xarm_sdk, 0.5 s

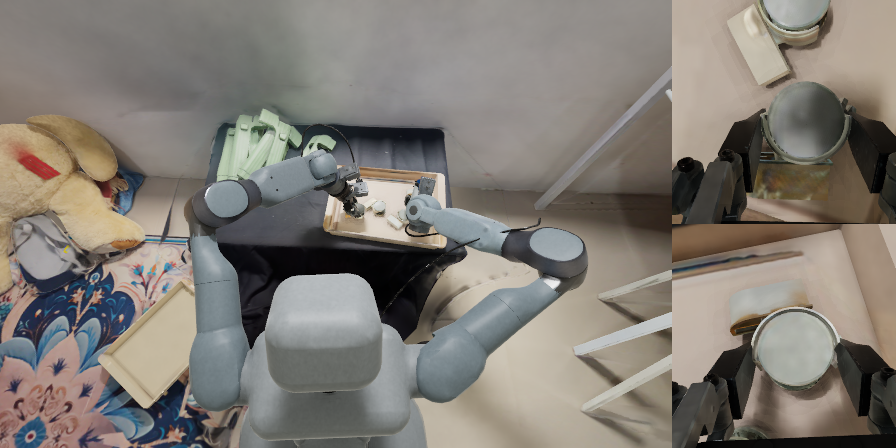R 599 -327 420, 59 -19 -78, -30 -95 0, 50. L 565 -112 423, 5 -42 -91, -99 -13 1, 50. Camera -84 -11 1525, 48 -2 -88, -4 -100 0
right.set_servo_cartesian([599.0, -326.8, 420.5, 179.9, -38.5, -17.4])
right.set_gripper_position(416)
left.set_servo_cartesian([565.5, -111.8, 423.0, 179.5, -24.9, -82.4])
left.set_gripper_position(415)

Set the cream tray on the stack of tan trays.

right.set_servo_cartesian([598.6, -327.4, 415.3, 179.8, -38.2, -17.2])
right.set_gripper_position(543)
left.set_servo_cartesian([565.9, -111.3, 417.0, 180.1, -25.1, -83.0])
left.set_gripper_position(547)
